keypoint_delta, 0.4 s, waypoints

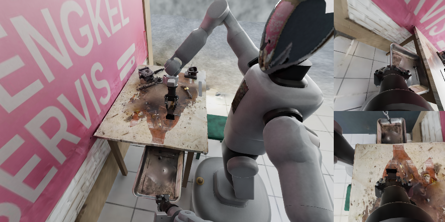R 28 725 760, -4 97 -23, -99 0 17, 40. L -51 871 274, -41 72 56, 12 -57 81, 12. Camera 803, 0 69 72, 100 0 0

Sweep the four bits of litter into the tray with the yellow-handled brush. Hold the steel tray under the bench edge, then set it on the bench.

R521501558461500509540500495 L500500500499507490502494509
